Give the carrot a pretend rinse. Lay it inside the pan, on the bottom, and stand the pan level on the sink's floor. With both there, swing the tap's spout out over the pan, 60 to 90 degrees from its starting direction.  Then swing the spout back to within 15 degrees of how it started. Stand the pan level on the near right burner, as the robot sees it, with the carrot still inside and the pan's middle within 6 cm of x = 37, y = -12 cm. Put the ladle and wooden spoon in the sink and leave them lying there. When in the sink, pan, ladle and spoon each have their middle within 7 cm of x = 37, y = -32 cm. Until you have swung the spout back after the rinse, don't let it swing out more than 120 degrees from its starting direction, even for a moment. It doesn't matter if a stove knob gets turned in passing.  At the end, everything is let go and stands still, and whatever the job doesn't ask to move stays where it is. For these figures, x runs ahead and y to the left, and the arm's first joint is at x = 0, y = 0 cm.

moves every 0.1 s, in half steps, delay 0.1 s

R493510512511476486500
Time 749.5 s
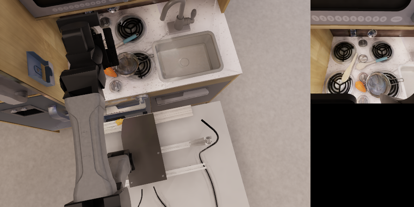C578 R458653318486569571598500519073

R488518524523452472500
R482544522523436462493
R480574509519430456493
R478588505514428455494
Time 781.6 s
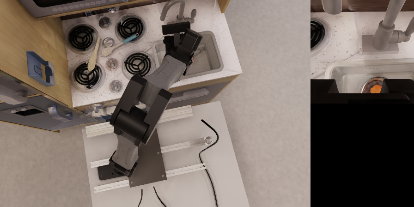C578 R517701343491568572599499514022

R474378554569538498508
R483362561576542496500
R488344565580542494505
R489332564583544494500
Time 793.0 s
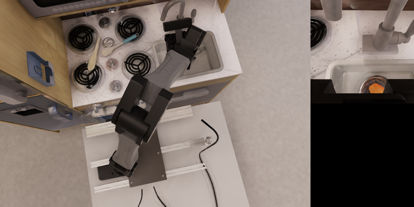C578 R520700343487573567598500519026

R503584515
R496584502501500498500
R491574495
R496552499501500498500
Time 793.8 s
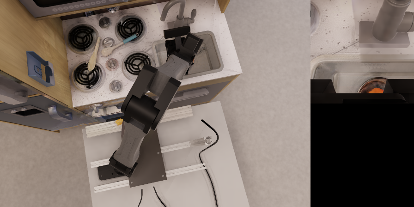C578 R521715345487573567598499520026

R492528488
R489522491
R489518491
R491518492
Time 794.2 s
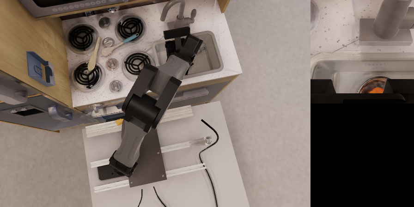C578 R521716345487573567598500520026

R491518492
R492516494
R495510496
R498504499
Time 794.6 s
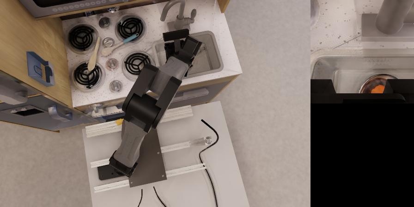C578 R520718343486574566598500520026

hold
hold
hold
hold
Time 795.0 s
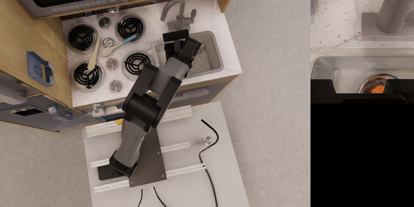C578 R520718344487573567598500520026

hold
R498500499500502500474
R498500499500500500474
R500466500500502500487
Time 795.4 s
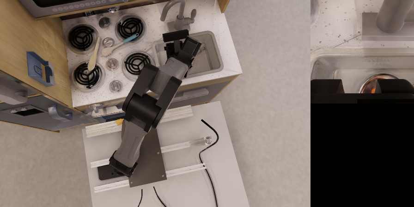C578 R520719343487573567598500520009

R501434498500502500495
R501398496500502500495
R502364494500502500495
R509352502
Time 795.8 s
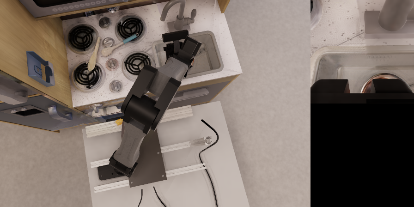C578 R519716341485575564598502520005

R511354509508500494495
R508392506507500495496
R503432500
R503454497
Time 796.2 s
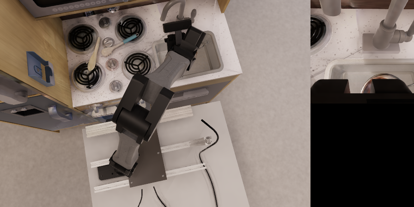C578 R519702342486574566598501520005

R503458500
R506454505
R509454508505500497496
R510454510507500495496
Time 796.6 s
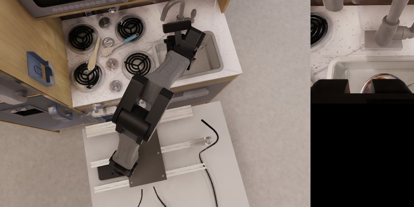C578 R519702341485575564598503520005

R510458510507500495496
R508472506505500497496
R504492501
R501508496
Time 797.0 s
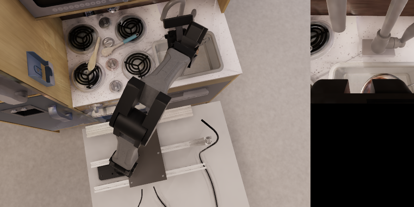C578 R520695343487573567598500520005

R498512496
R497510497
R498510499
R498510499
R498510499
R498508499
R498508499
R498508499
R471504491
R443500484
R399494471
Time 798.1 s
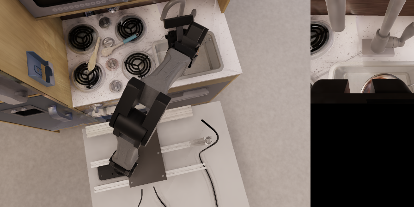C578 R519696342486574566598501519005

R369476470
R356458477509504495496
R362450482512508495496
R370456481512514495496
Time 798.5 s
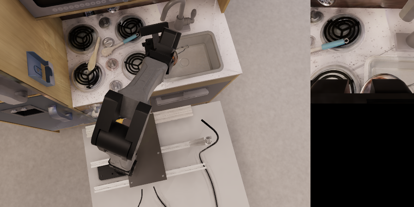C578 R496695334481576562597504526005

R373464478511516496496
R392474489513518497496
R415482502517520498496
R460502508514522499496
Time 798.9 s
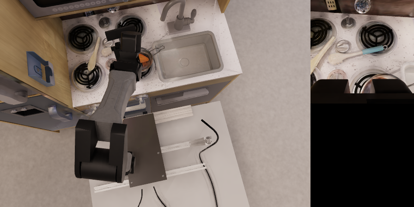C578 R473691330480574564596502528005

R489522507510520498496
R507528501505518497496
R510528498503514497496
R506522499501510498496
